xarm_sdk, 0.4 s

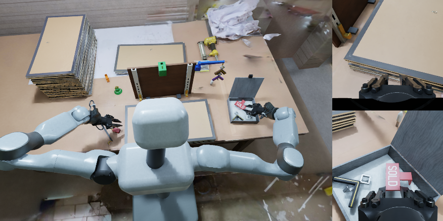R 406 -635 32, 59 32 -74, 69 -68 24, 34. L 344 226 87, 15 -60 -79, -97 -25 0, 27. Camera -193 -37 1215, 47 -3 -88, -9 -100 -1
right.set_servo_cartesian([406.4, -635.1, 32.1, 161.9, -38.6, 56.7])
right.set_gripper_position(319)
left.set_servo_cartesian([344.4, 226.4, 86.7, 179.8, -38.1, -75.2])
left.set_gripper_position(257)

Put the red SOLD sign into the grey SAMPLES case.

right.set_servo_cartesian([405.9, -635.0, 27.5, 161.9, -38.5, 56.8])
right.set_gripper_position(0)
left.set_servo_cartesian([344.5, 226.3, 86.8, 179.8, -38.1, -75.2])
left.set_gripper_position(255)
